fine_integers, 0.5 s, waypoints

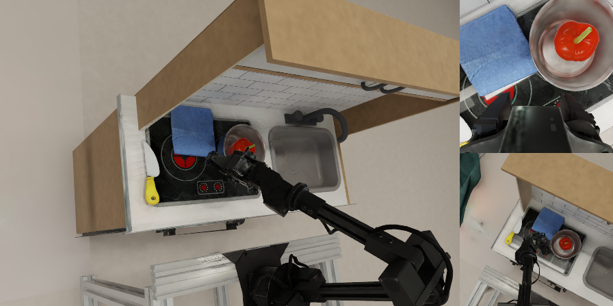R 256 80 72, 29 -19 -94, -48 -87 3, 56. Camera 146 500 700, 18 -57 -80, -11 -82 56
25552,7969,7248,28918,-7386,4980,5558

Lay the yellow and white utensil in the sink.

22414,16659,5006,30838,-2440,2033,5128
